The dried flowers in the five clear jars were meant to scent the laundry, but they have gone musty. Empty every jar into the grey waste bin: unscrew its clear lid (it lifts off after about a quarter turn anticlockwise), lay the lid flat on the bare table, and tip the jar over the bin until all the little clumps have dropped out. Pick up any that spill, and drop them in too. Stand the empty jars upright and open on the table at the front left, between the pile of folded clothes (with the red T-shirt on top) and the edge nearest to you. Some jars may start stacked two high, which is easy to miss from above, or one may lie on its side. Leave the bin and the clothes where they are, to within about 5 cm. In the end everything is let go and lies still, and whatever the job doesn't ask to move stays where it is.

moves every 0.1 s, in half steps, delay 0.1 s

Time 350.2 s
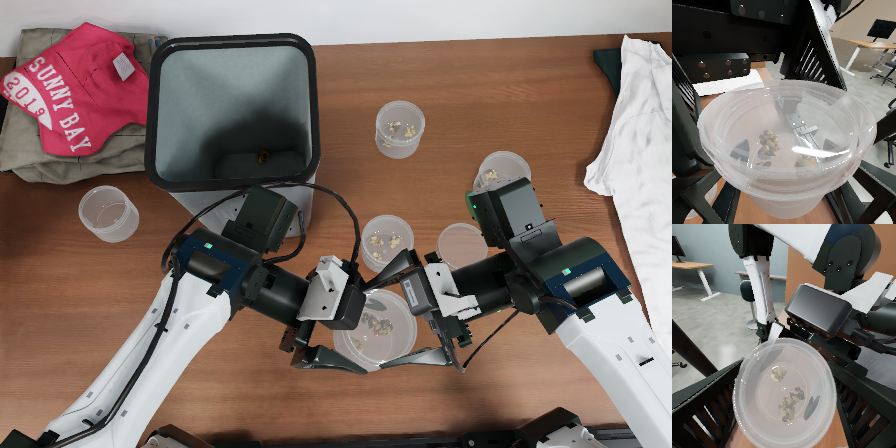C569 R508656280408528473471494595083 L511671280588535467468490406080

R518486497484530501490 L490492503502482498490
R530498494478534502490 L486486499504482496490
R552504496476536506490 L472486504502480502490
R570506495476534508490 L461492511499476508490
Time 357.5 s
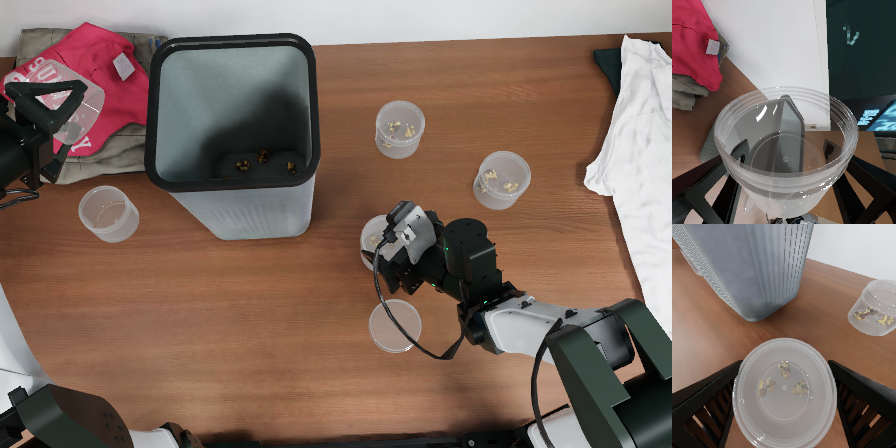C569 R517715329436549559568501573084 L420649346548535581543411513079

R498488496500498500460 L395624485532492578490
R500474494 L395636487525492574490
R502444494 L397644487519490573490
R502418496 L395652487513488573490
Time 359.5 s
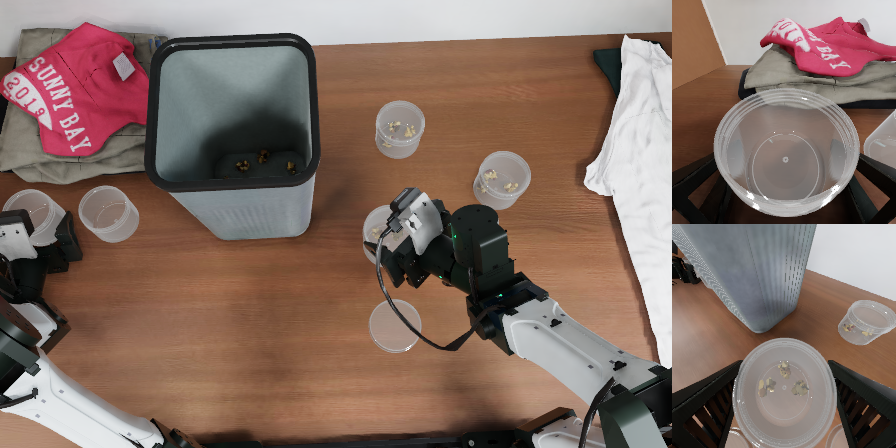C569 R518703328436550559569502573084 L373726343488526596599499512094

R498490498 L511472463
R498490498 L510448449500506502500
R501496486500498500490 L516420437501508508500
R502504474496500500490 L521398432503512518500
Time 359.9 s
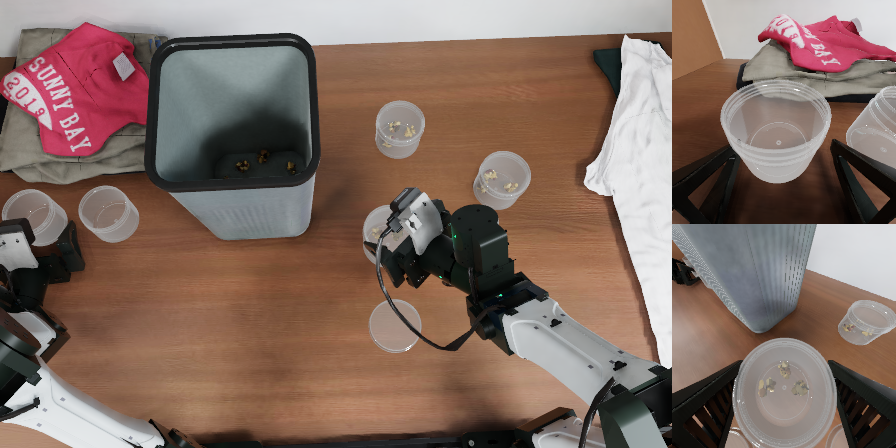C569 R518703328437551558569502573084 L376723335491530595599495512095

R501486454 L557390434502524526500
R497472436496502504490 L588394436500532530500
R494454422497500508490 L624404443502542530500
R494448420499502508490 L641408450504548528500
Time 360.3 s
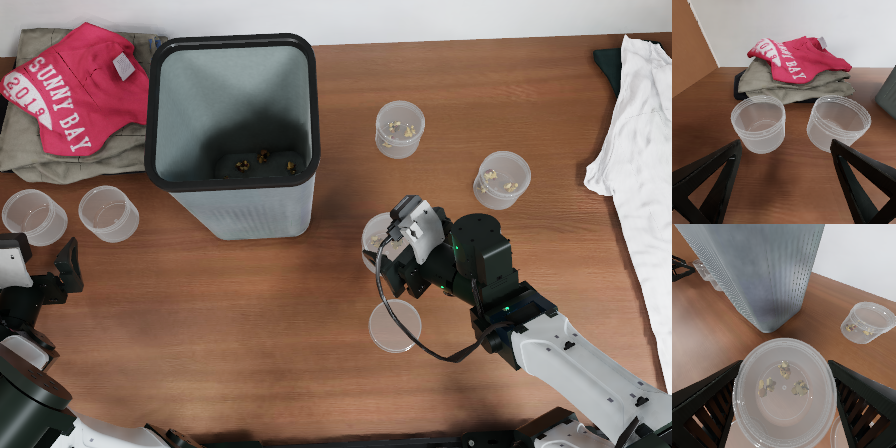C569 R516696320435549557568504574084 L389708324500533594600500500095

R492428422503502512490 L649418451504550522500
R489412429505502516490 L651420451507548520500
R491412432505502516490 L653422453509550517500
R491410434505500518490 L653428451509548513500
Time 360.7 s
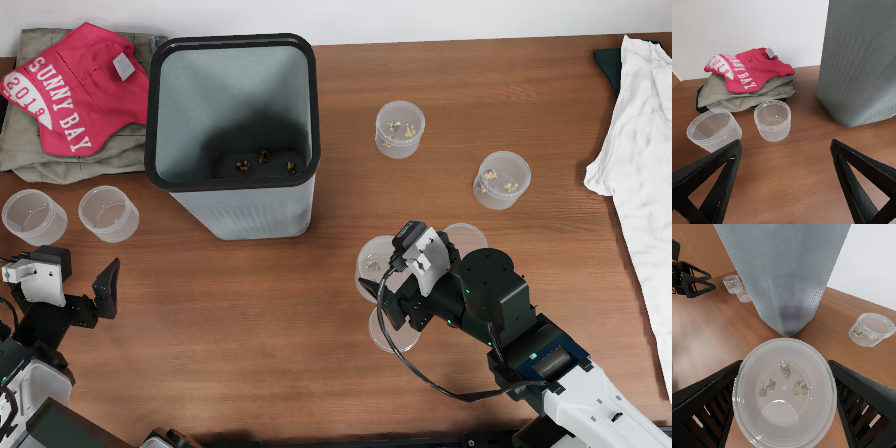C569 R514685308431545556566506575084 L410699315518537591598500481095

R493408432507500518490 L647418453513548515500
R495408432507500518490 L641406456517548517500
R495410432505498518490 L641410452519548513500
R497412436505498518490 L641410450519548511500
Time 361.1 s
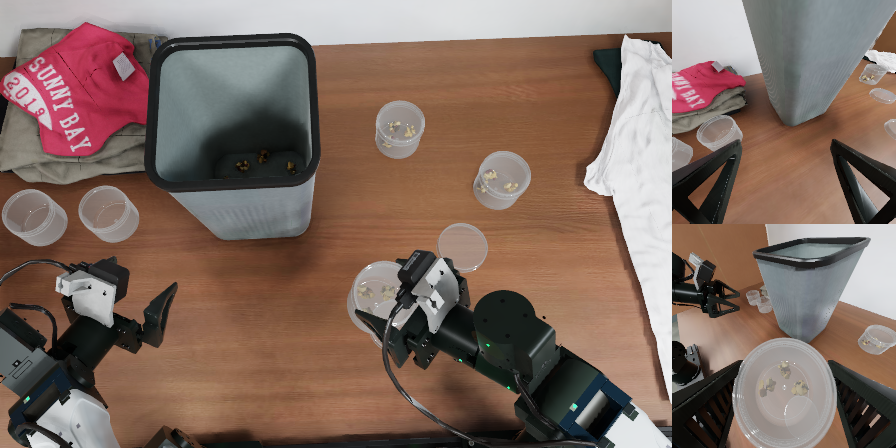C569 R512671294425538554561509579084 L436689306540538584591499458095

R494428442505496518490 L638416442515548507500
R490444451505494516490 L634422436508548505500
R490470473503498510490 L629422431510552503500
R491494489500500504490 L627424425510554501500
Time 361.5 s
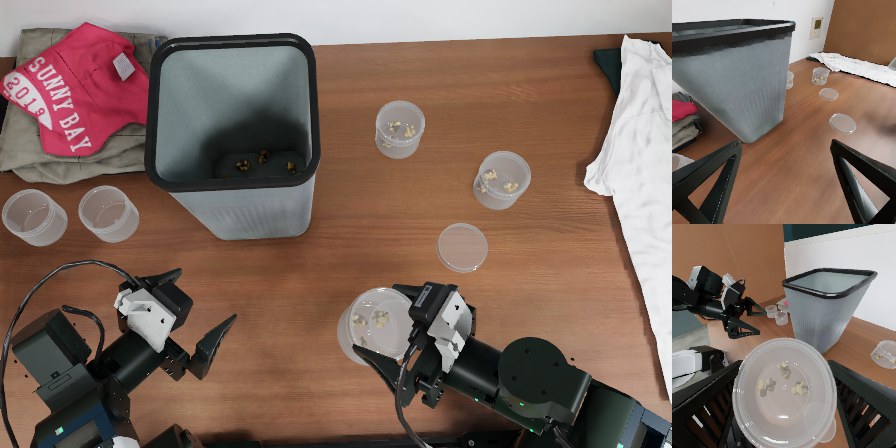C569 R509658282417528549554512584084 L463677293564536568572503430095

R496500500 L619426423512554499500
R498500504 L611424424512554497500
R498500504 L594450441504544496500
R498500504 L583476456496534496500
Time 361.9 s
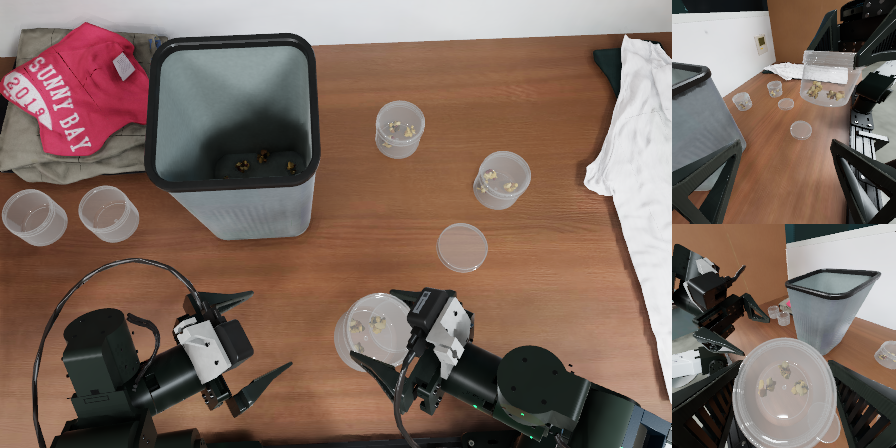C569 R509658282418528549554513583084 L482669282583532546545510411095

R498500504 L566492473494520496500
R498500504 L553504486494512498500
R498500504 L528510498492500499500
R498500504 L510508503492496501500
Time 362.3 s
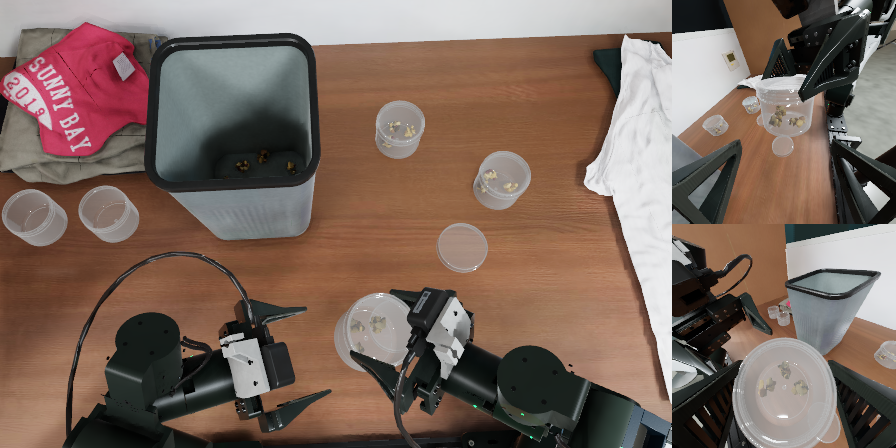C569 R509658282418528549554513583084 L494665276591529530528512405095

L501508508494494502500
R498504502 L500504504
R498506502 L500502504
R498506500
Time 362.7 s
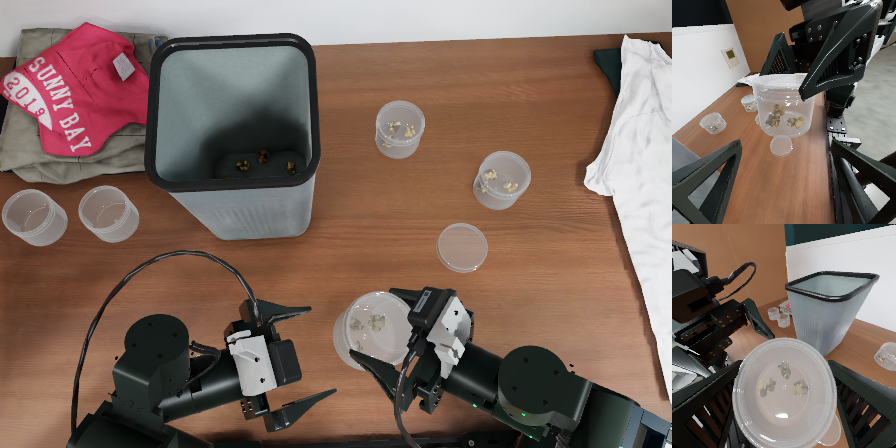C569 R509658282418527550554513583084 L495666276590530531529510405095

R500506500
R500506500
R498506500
R498506500
R500506500
R500506500
R500506500
R500506498
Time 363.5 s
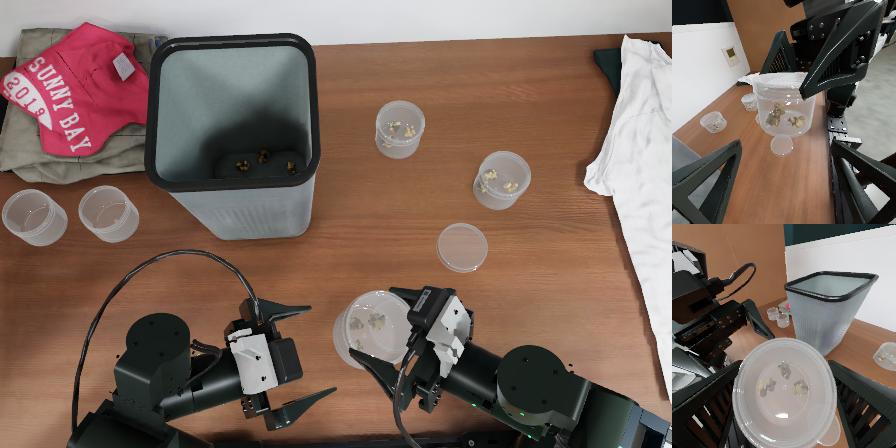C569 R509658282418527550555512583084 L495667277590531531530509405095

R498506498
R500506498 L511502511498494500500
R500506500 L522504523496488500500
R500506498 L544510527494490498500
R500506498 L558520528492492501500
R500506498 L558532526490494503500
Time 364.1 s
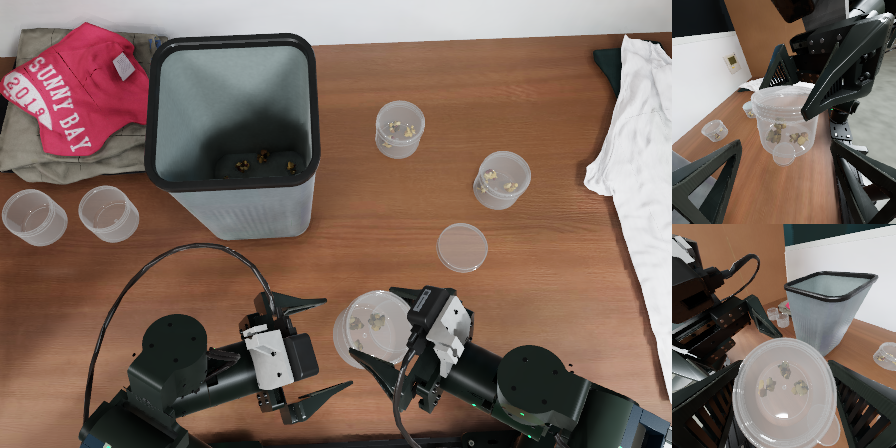C569 R509658282418527550555512583084 L503664279591527530528512405095

R500506498 L552536522492494505500
R500506498 L533530518494494502500
R500506498 L521522511496496502500
R500506500 L506516506496496502460
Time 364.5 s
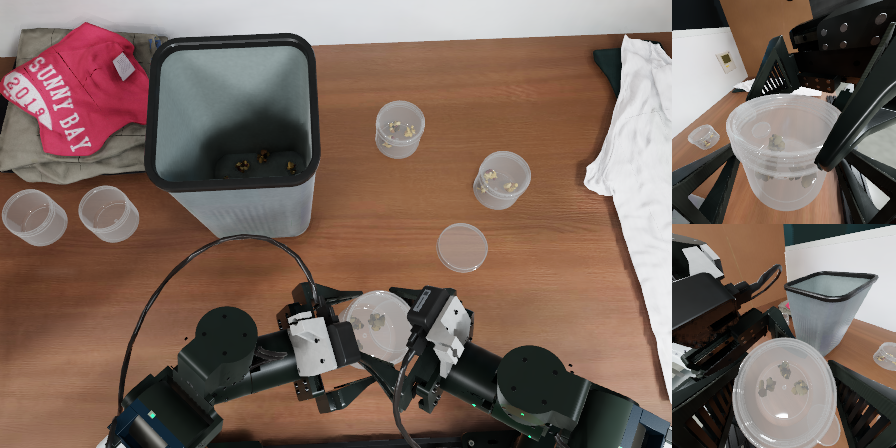C569 R509658282418527550555512583084 L511667281591528530528510405095

R500506500 L502512502498496502460
R496506494500494498490 L500506496500502500460
R493506488502488498490 L501504490502506500460
R486516479504474496490 L503492484502516498460
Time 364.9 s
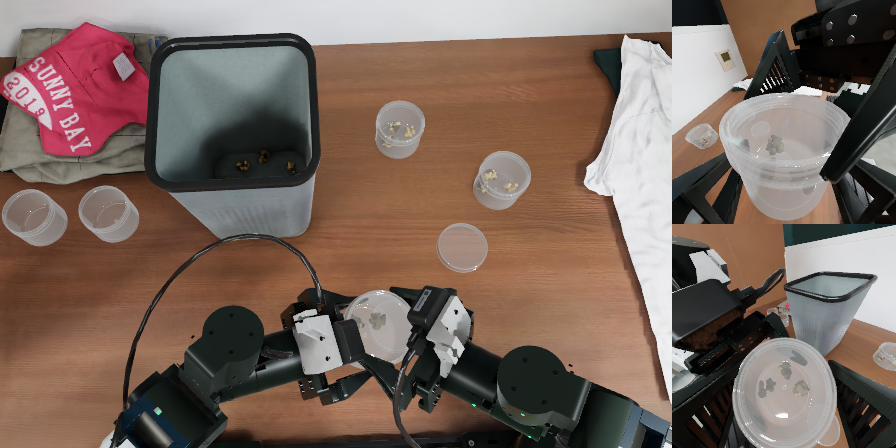C569 R509657282418527550555512583084 L511668281591529529528509404079

R482524467504458494490 L505480480504526498490
R479524461510440493490 L504478476502540498490
R479520453516424495490 L506472472504554496490
R482506449526410496490 L504472470504562494490
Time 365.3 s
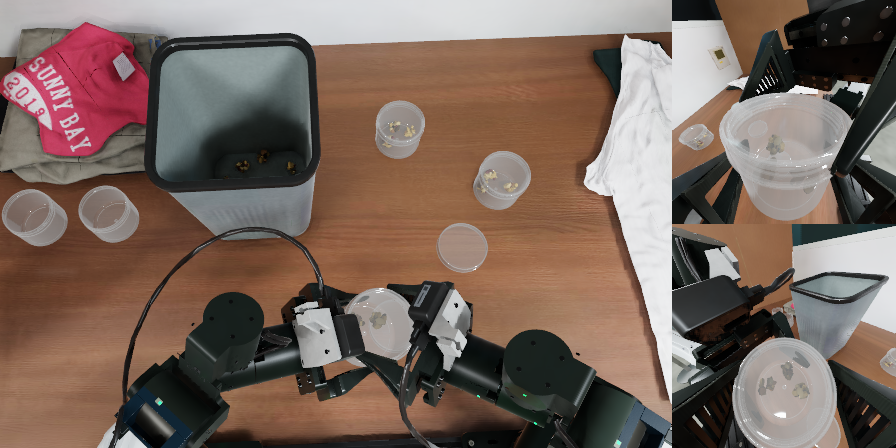C569 R508658283413526543547512588084 L511668282592531523522507403079

R486492445532402498490 L504474466505568490490
R490486445538398501490 L504468466507568485490
R494472446547394507490 L502464468507568483490
R497466454547402515490 L502456474511562479490
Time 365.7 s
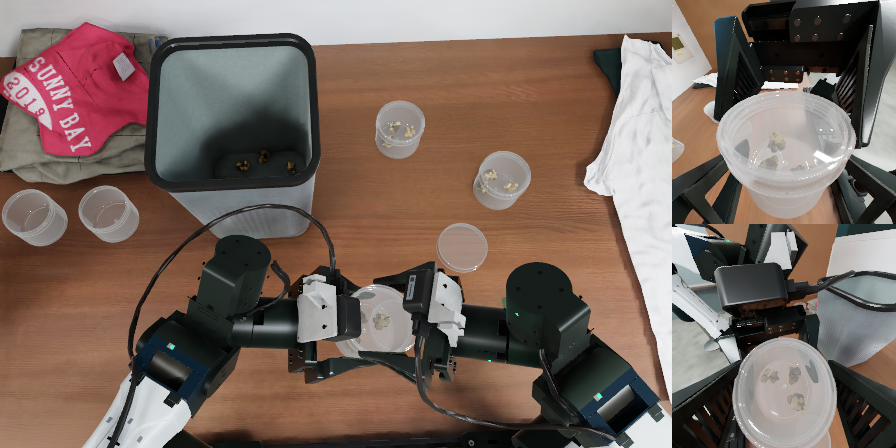C569 R508661283405530508510505599084 L511671282593536494495496400079

R498464466550412521490 L503454484512556475490
R500464474540430523490 L503454490510546475490
R499464486530446524490 L504452498510536475490
R499462492524464522490 L504454504512524475490
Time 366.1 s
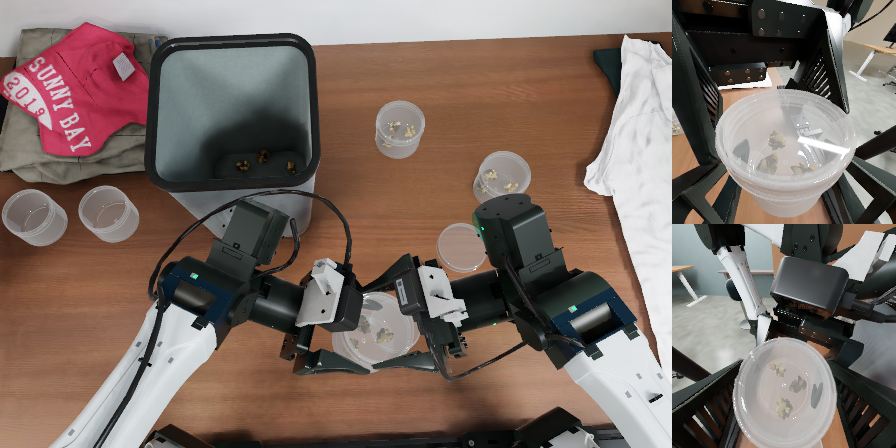C569 R508661280407531479478502598083 L511671279589535472475486404079

R500462496520476521490 L503460508512514477490
R504458496511492515490 L498478504509504483490
R508454497503502508490 L494494502503498492490
R510466499490514505490 L494500500500490496490
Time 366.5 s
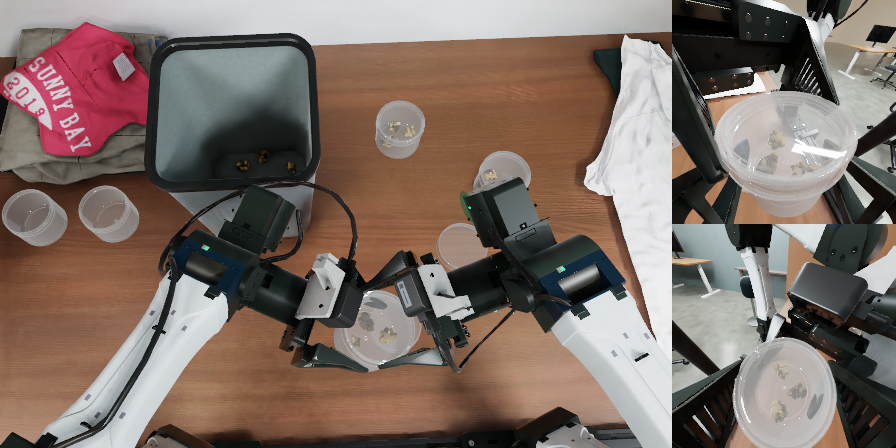C569 R508658280409530472469496595083 L511669280589532466468490406079

R510478499484524501490 L492504499498486498490
R520486497484528505490 L486498497498484498490
R533500492478532506490 L484496495500482498490
R557512506468544500490 L471484508502478502490
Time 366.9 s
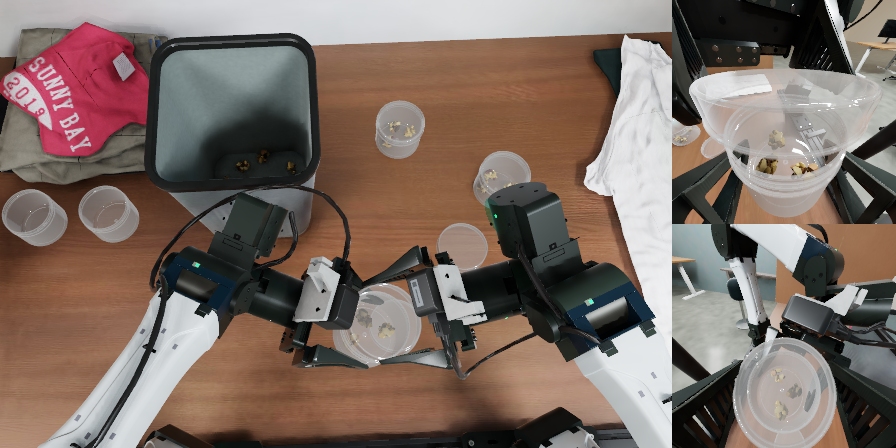C569 R510654281405528483480491598083 L511670281591532473473495404079

R575520515456552497490 L457476521503472508490
R584536558445572492490 L437464549495458514490
R583550594441588490490 L425446570495446518490
R566578618445596486490 L422410586491442515490
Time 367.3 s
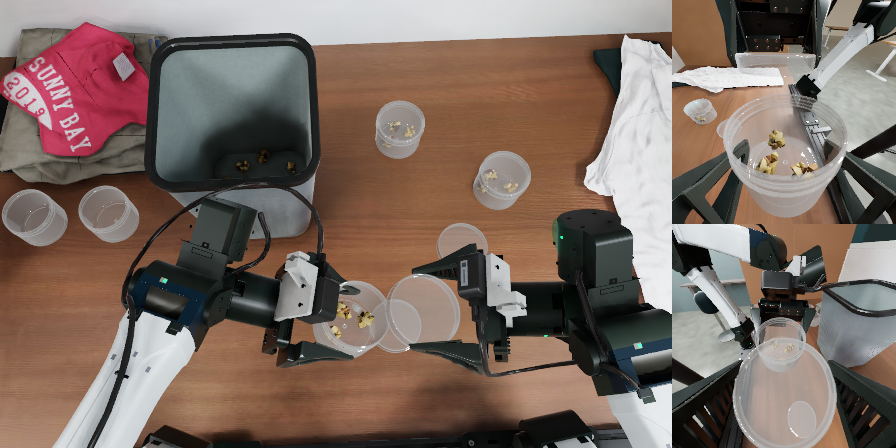C569 R522656287405529511514507599083 L503668286592538488491491401079

R555602624449598482490 L426388587487444509490
R539634620452598479490 L436370593480448495490
R528654614460596477490 L443368594469452486490
R521664603468596476490 L443384606454454477490
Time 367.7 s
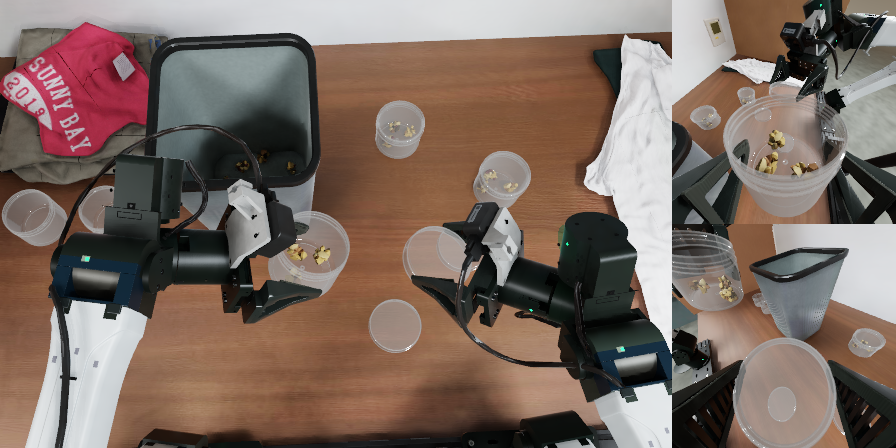C569 R527668307421539547556515581083 L492651301589543513522484404079

R523666597474598474490 L444396616446454472490
R526664588482600473490 L445420628435454466490
R532656582492600472490 L443434634427454461490
R526640580502598478490 L447450626417454456490
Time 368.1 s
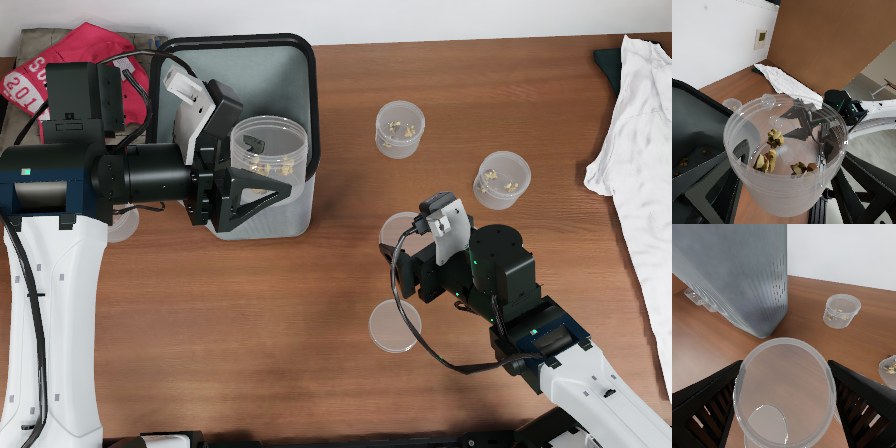C569 R522694323454552572587512547083 L481636327588539527545452425079

R518622579509596481490 L450460614408454452490
R514620561511582483490 L467468573396454449490
R510612549511566485490 L479472540388454448490
R509582535511546491490 L491474509380452446490
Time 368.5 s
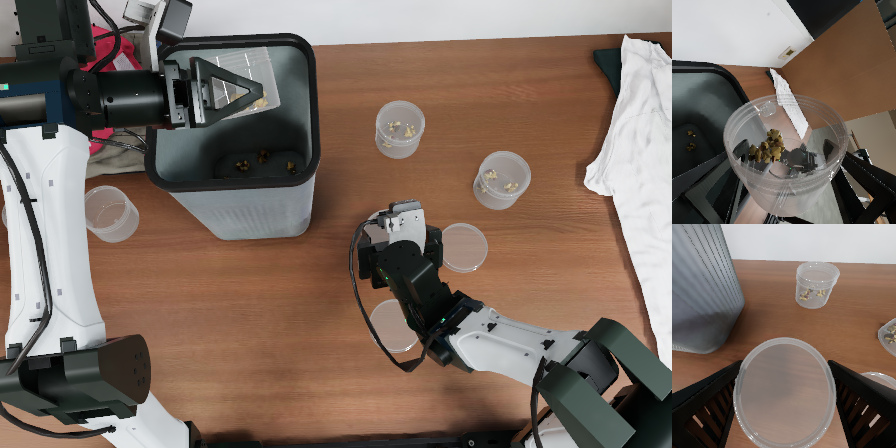C569 R520718333488552584599501513083 L475634343588536531545416470079

R508568524510530495490 L494474498378452445490
R515548509506518496490 L494480494374452445490
R520544497500510494490 L494480494374452445490
R516524497500506496514 L494482494376452447490
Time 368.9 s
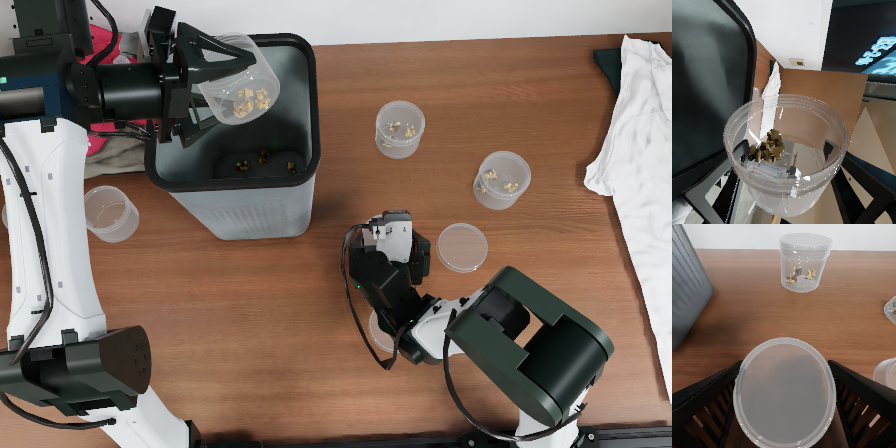C569 R521728335499550587600499502083 L475633344588536531524410535079

R514518495498504496512 L494482494380454448490
R514506493498504494511 L496486496405464459490
R513494491498504494500 L496490496428472469490
R513468491496500496500 L498494498456482479490
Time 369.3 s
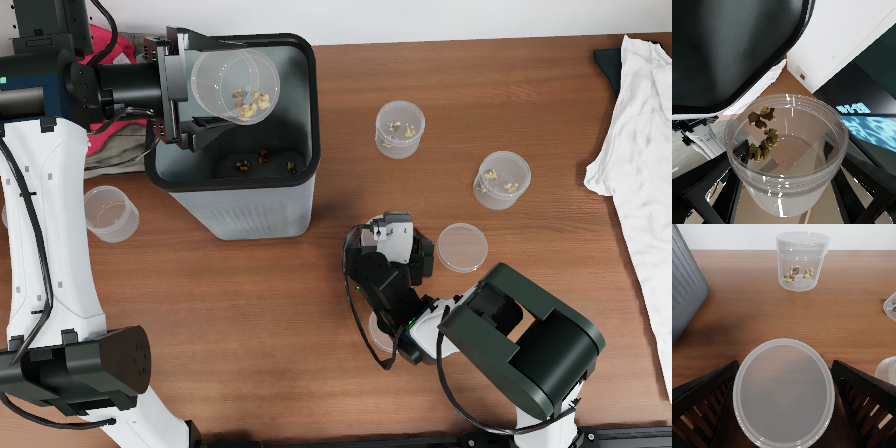C569 R521728335500549587600499501094 L475633344588536531500435576079

R512440495496498500500 L498498498475490488490
R542428505496500500500 L500502496485496493490
R573432511492502499500 L500504494492498497490
R607430537494510500500 L498502494
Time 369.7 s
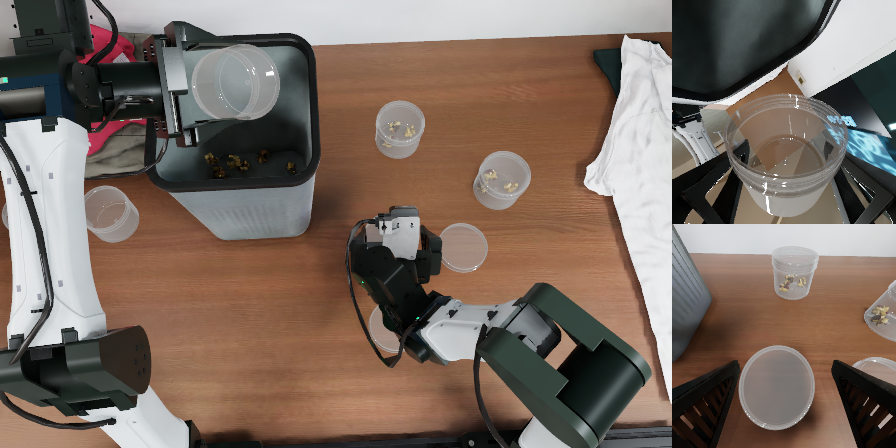C569 R525720335502552586600498499094 L475633345588535532492446583079

R618422554498512502500 L496502494
R626426557498512502500 L496498494
R626428557498510502500 L496498494
R616432554500510504500 L496498494
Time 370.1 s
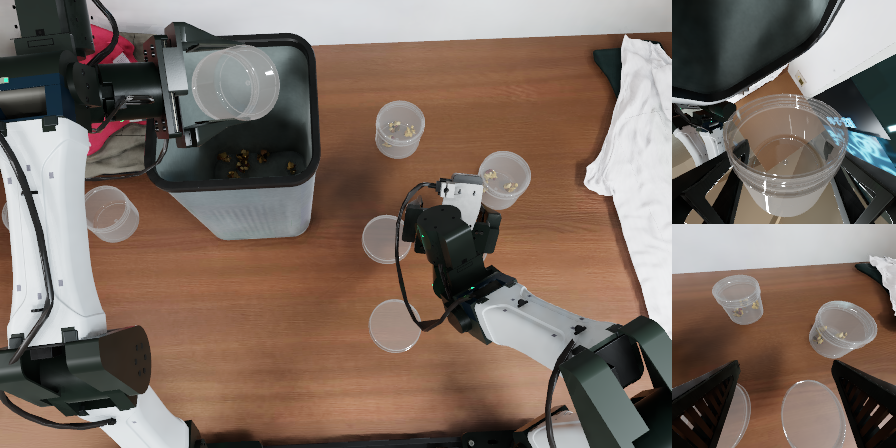C569 R548709342513554583599498485094 L475634345588536532491447584079

R610440550500510502500 L496498494
R575470539498506502500 L498498494
R546492531498502500500 L496498494
R517504519 L498498494
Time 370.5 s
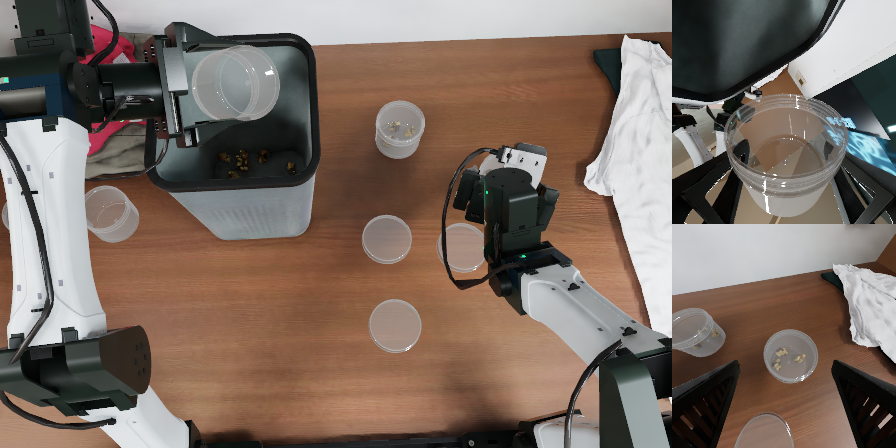C569 R567702349523555581596500473094 L475634345588536532491447584079

R505510512 L498498494
R501500510 L500498494
R501498510 L500498494
R501498510 L498498494
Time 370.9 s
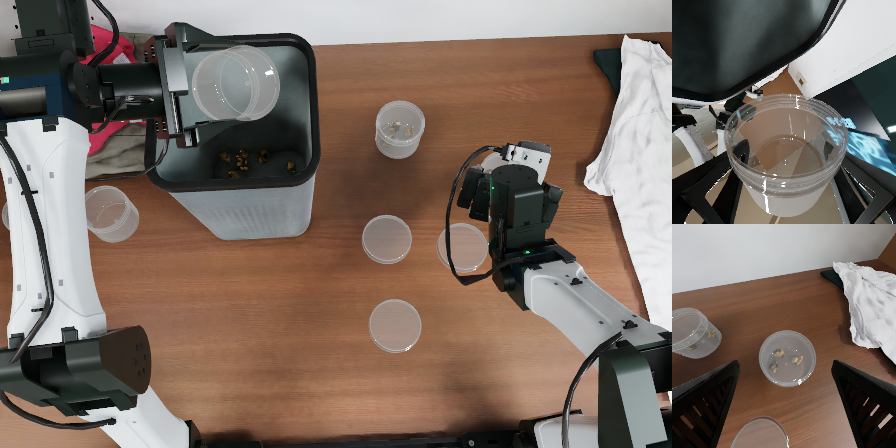C569 R567704350522556580597500474094 L475634345588536531491447584079

R501498510 L498496494
R501498510 L498496494
R501498510 L500496494
R501498510 L500496494
R501496508 L498496494
R500496506 L498496494
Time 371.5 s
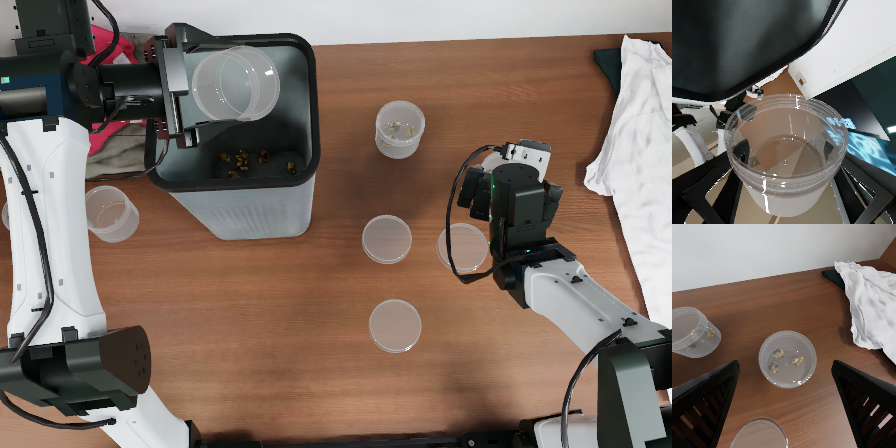C569 R568704350521556580597499475094 L475634345588536531491447585079

R500498504 L498496494
L500496494
L500496494
L498496494
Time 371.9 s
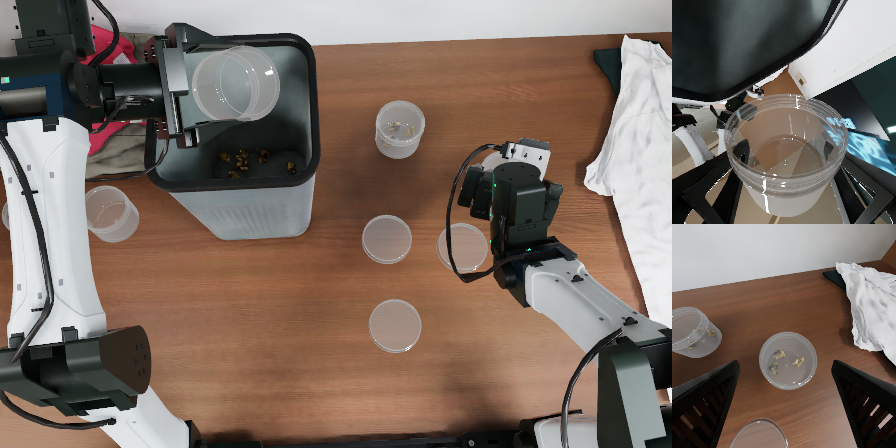C569 R568704351520556580597499476094 L475634345588536531491447585079

L498496494
R500510504498502504500 L471490490527498510490
R500524504497502508500 L443486484552498522490
R505546510492502505500 L398480473581494540490
R507560514492500501500 L369470463602490553490
R512556525500502498500 L357476456611490562490
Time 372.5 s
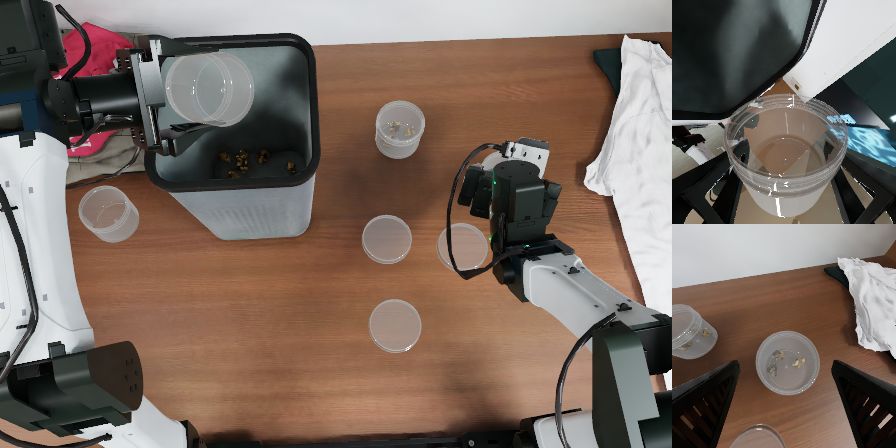C569 R568708352521558579597499475094 L464635344583537543495429571079

R517544535508502495500 L358488452611492566490
R516532529510502495500 L363518456602494575490
R516524521508502493500 L367540457594494580490
R509514509504502496460 L381568456582494580490
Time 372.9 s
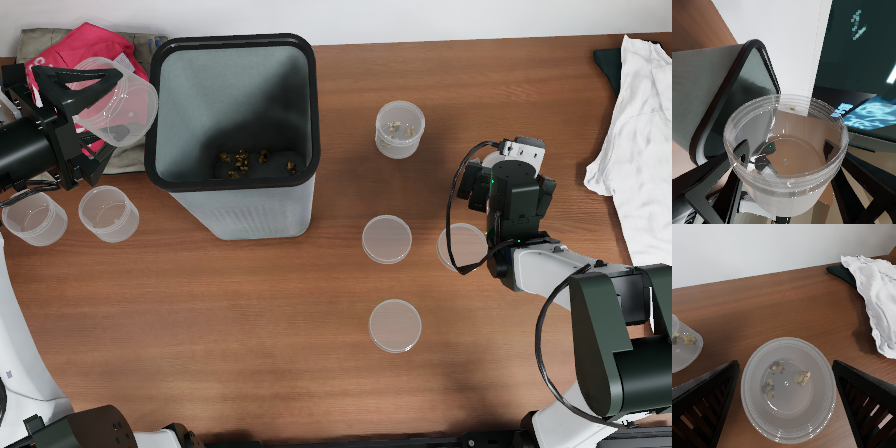C569 R570714359522552583597501474094 L435637338562530573523405520079

R506510500500502496460 L393588455572494581490
R504506496498502498460 L409610456558492580490
R504504496498502498460 L417622458550492581490
R504486494498502498460 L423638459538490578490
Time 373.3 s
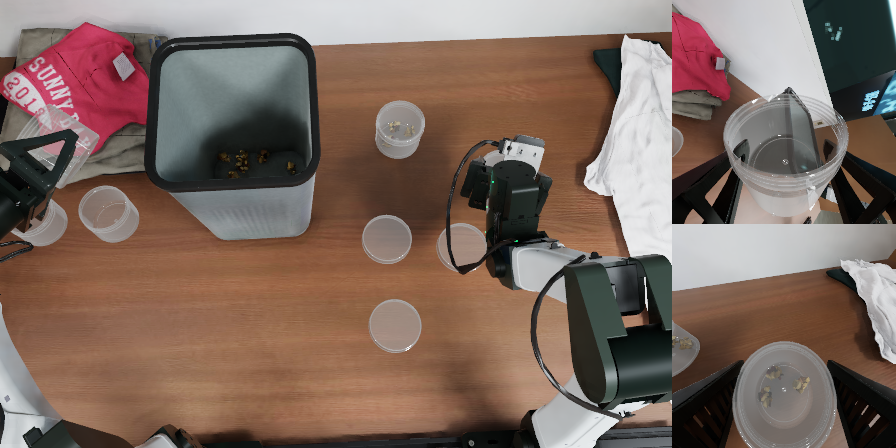C569 R571715360522551583597500475083 L417654334545526585555417496079

R503466492 L423650461531488574490
R503438490 L429652461525486574490
R501410490 L431654461519486573490
R500402498510504499490 L433660463513484571490
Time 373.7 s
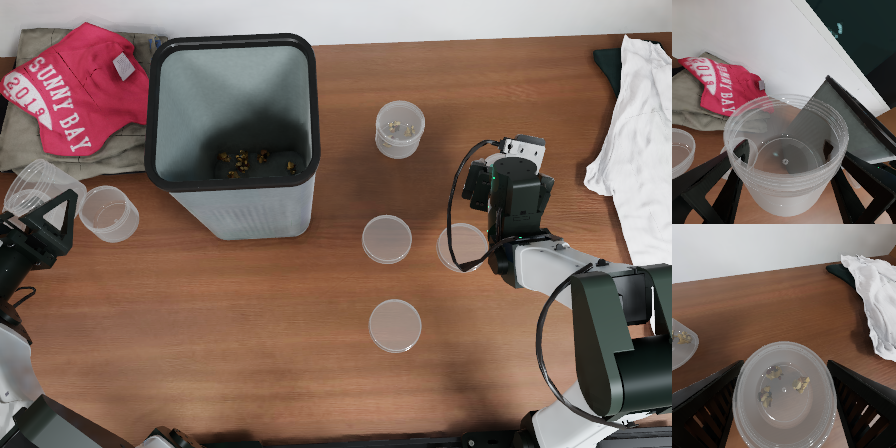C569 R571713358522555580597498475083 L404678328528522593584446488079

R500412502512504501490 L435658462509482572490
R500446498508504499490 L443656464505480566490
R502470494506504500490 L449652463500480560490
R500478494504502500490 L466634470495484542490
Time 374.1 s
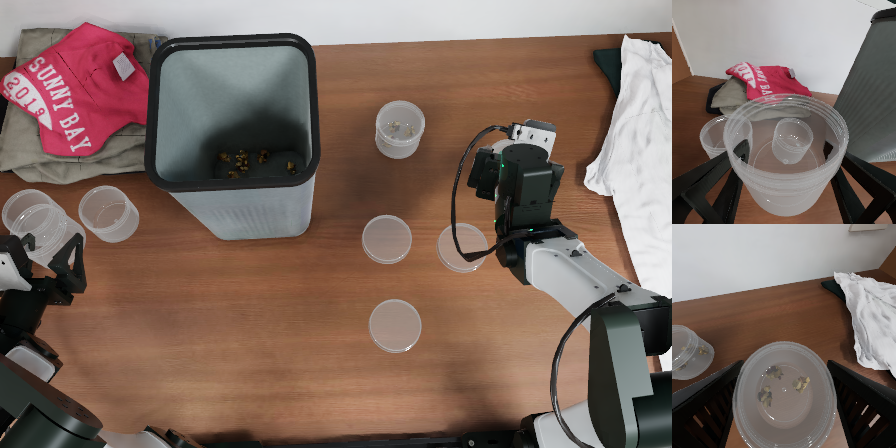C569 R571703359522553582597499475083 L393705323508520598599487495079

R498480494 L480616475494488527490
R484490477500494500490 L479580491497494520490
R473500460494488502490 L474560500501496516490
R455488437494480504490 L478538502501498512490
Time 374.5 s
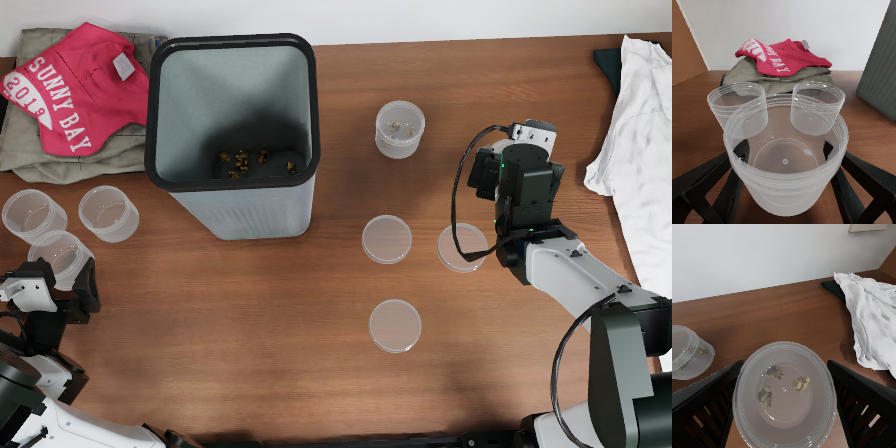C569 R571702358522553582597499475083 L391721321502522597600497499079

R438480418494472504490 L478522502503498510490
R427466409496466506490 L484508499503498508517
R425460407498464506490 L486504499500498506517
R425462405498464506490 L503502488498502502515
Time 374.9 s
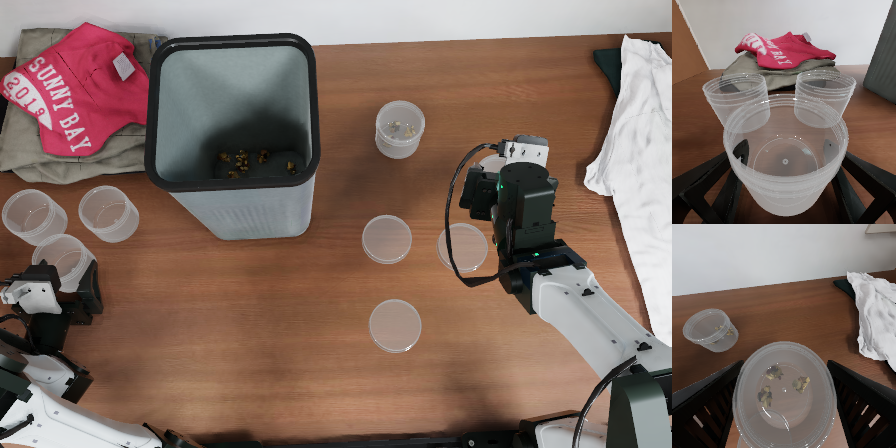C569 R561696346508554584599502490083 L390724322501522598600500499094

R425468405498462506490 L519496479498506498500
R427472405501462508490 L517472463500506502500
R427474405501462508490 L516444449504508506500
R427474403501460508490 L516418441507510516500
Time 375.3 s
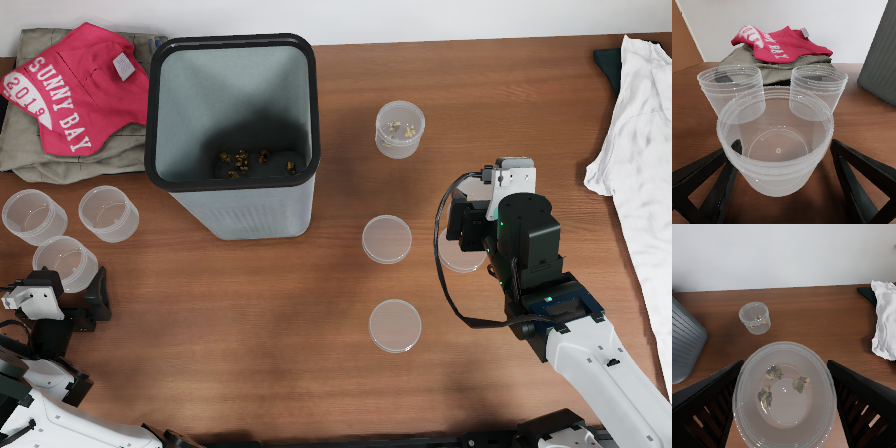C569 R550687333489552584599506509083 L392723317503525597600494498095

R427474405500460506490 L522404438508512526500
R429458409505460508490 L561398452509524535500
R430444413509460509490 L594398465511534543500
R432440413509460511490 L625406475511542543500
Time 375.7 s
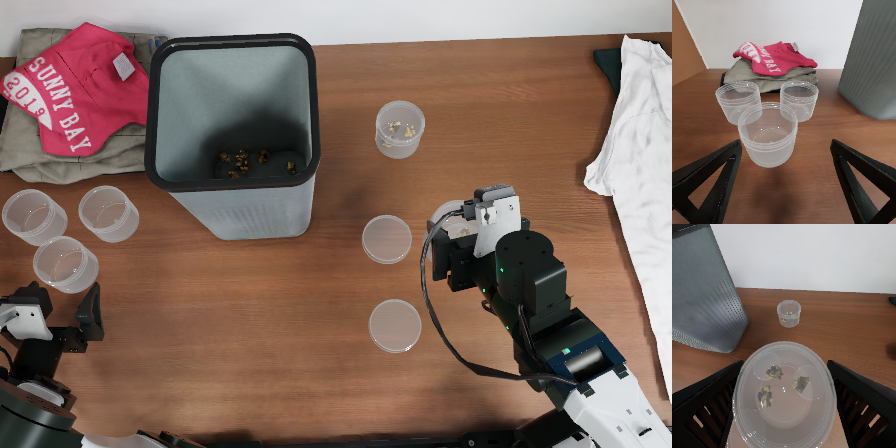C569 R538679319469549581595509530083 L399710308509526596600498492095

R431438411511458511490 L637414478513544539500
R433438410511456511490 L639410484513546537500
R435440408509456511490 L635404486514546533500
R437442408509456511490 L633410483512544529500
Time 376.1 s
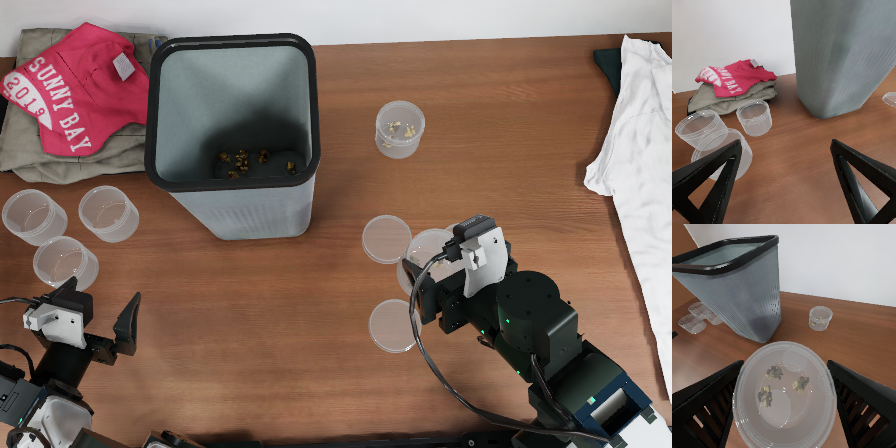C569 R528671307451544575586512549083 L420699304525527593596504473095

R439442408509456511490 L631414481510542525500
R441446410511456511490 L636420470505544518500
R444446412511456511490 L638424464501544510500
R447466426509462509490 L633424454501548510500
